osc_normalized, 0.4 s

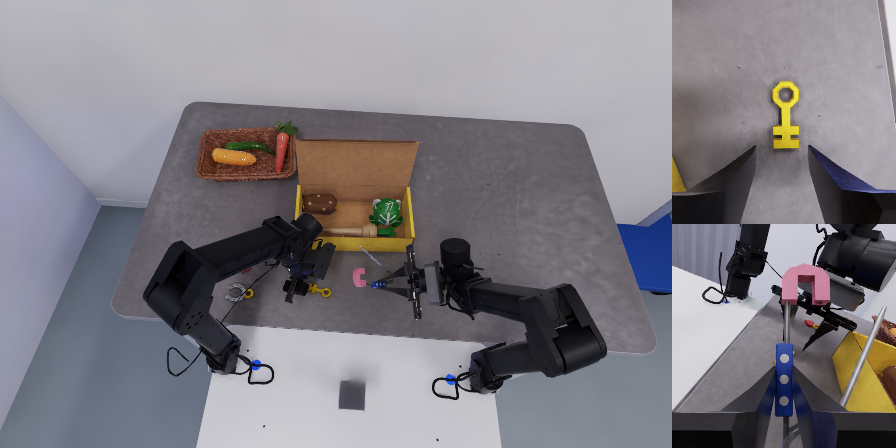R 180 -55 105, -9 98 -20, 93 15 32, 14. L 201 125 32, -5 -23 -97, -97 23 0, 42. Camera -160 45 957, 50 2 -86, 7 -100 2

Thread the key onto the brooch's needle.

[0.000, 0.000, 0.000, 0.000, 0.000, 0.000, 1.00, -0.020, -0.029, -0.086, 0.002, 0.004, 0.001, 0.05]
